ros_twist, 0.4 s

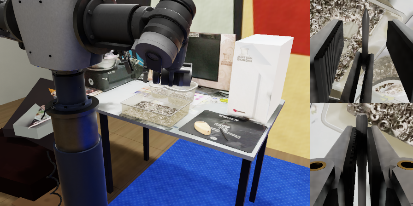R 482 18 150, 9 22 -97, -89 -41 -18, 7. L 447 89 197, 14 -28 -95, 90 44 0, 33. Camera -541 -698 539, 78 50 -39, 54 -84 0

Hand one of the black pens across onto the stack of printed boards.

right_twist: {linear: {x: -0.001, y: -0.001, z: -0.003}, angular: {x: 0.00, y: 0.01, z: 0.00}}
right_gripper: {position: 0.002}
left_twist: {linear: {x: 0.017, y: -0.024, z: -0.078}, angular: {x: 0.03, y: 0.00, z: 0.01}}
left_gripper: {position: 0.032}
